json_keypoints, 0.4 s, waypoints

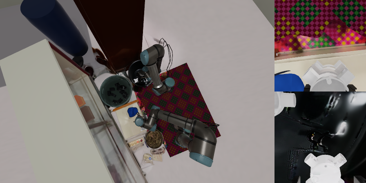R 308 -521 68, 36 0 -93, -1 100 0, 76. L 451 28 306, -4 -4 -100, 1 100 -4, 51. Camera 450 -31 1459, -6 -21 -98, -95 30 -1
{"right": {"points": [264.8, -521.5, 180.3, 307.9, -569.6, 68.3, 307.3, -473.3, 68.1]}, "left": {"points": [456.1, 32.9, 425.3, 451.3, 63.3, 304.0, 450.5, -8.0, 307.1]}}

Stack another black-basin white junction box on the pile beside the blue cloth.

{"right": {"points": [275.2, -521.8, 147.9, 318.2, -570.2, 36.0, 317.6, -473.9, 35.5]}, "left": {"points": [456.9, 34.5, 441.0, 452.0, 77.4, 319.2, 450.9, -18.8, 323.4]}}
